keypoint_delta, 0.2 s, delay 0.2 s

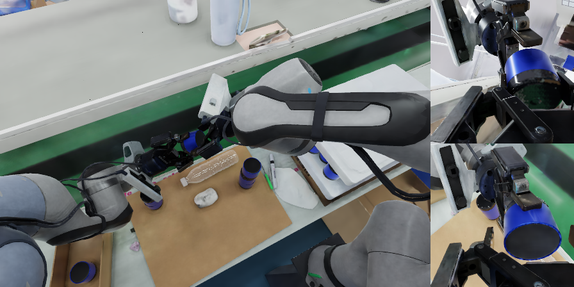R -53 557 330, -68 74 0, 16 15 97, 88. L -63 560 329, 87 -43 24, 48 85 -21, 59. Camera 852, 0 87 50, 100 0 0

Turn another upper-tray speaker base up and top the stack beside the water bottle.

R542485505512510492499500504 L484507498488494505536557487
